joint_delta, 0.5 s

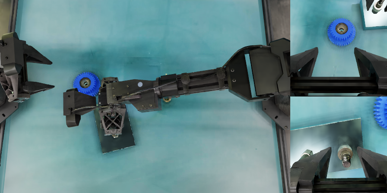R joints 5 42 -25 1 63 -1, -52 93 50, -2 16 -99, 100 9 -1, 44. L joints 9 -56 74 2 27 -2, 36 259 129, 12 -67 -73, -99 -17 -1, 63. Camera -173 11 805, 22 -3 -98, 1 -100 3

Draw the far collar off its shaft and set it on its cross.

R499495500499500501501 L500500500500500500501
